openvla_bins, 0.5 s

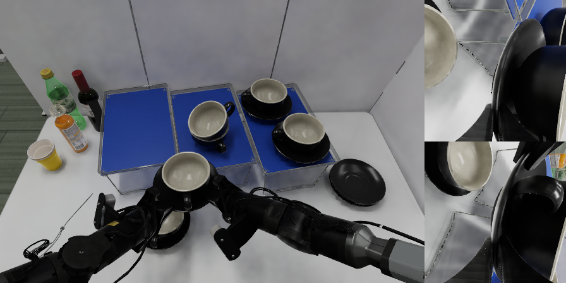R -1 122 593, -64 -5 77, -46 -78 -43, 5. L -98 140 583, 47 -19 86, 31 -88 -36, 5. Camera 732, 0 -61 -79

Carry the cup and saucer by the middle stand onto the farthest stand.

108 112 135 126 129 130 0 108 111 136 126 130 132 0
